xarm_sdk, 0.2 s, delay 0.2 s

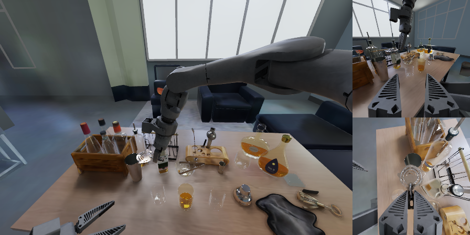R 329 117 213, 6 27 -96, 96 -27 -1, 17. L 112 240 169, 62 -71 -34, -75 -66 0, 91. Base. Camera -117 23 696, 87 -1 -50, -2 -100 -1
right.set_servo_cartesian([329.2, 117.1, 212.6, -179.1, -16.3, 73.8])
right.set_gripper_position(120)
left.set_servo_cartesian([112.4, 240.4, 168.7, 179.5, -70.1, -48.3])
left.set_gripper_position(645)
base.move(0.0, 0.0, 0.0)

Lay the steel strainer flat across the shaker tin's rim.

right.set_servo_cartesian([336.1, 128.6, 215.7, -180.0, -16.7, 73.0])
right.set_gripper_position(75)
left.set_servo_cartesian([112.1, 240.6, 168.7, 179.5, -70.1, -48.4])
left.set_gripper_position(655)
